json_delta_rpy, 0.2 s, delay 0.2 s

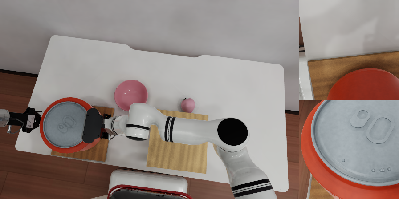R 271 211 46, 8 49 -87, 100 2 10, 0. L 261 435 55, 14 -42 -90, 99 0 16, 0. Camera 167 13 829, 28 3 -96, 12 -99 0

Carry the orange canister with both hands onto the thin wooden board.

{"right": {"position": {"x": -0.1, "y": 0.4, "z": 0.0}, "rotation": {"roll": 0.0, "pitch": 0.4, "yaw": 0.1}}, "left": {"position": {"x": -0.1, "y": 0.5, "z": 0.2}, "rotation": {"roll": -0.2, "pitch": 0.0, "yaw": -0.1}}}
